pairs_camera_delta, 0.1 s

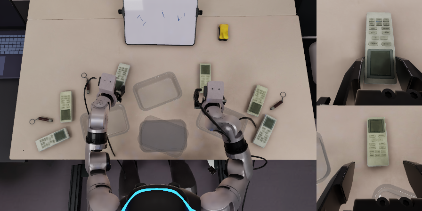R 178 -48 805, 4 -58 82, 100 3 -2, 69. L -157 -81 859, 21 -55 81, 97 24 -8, 43. Camera 846, -2 -21 -98

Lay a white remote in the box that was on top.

R: position x=+0 y=+0 z=+0 grip=+1 | L: position x=+0 y=+0 z=+0 grip=-43
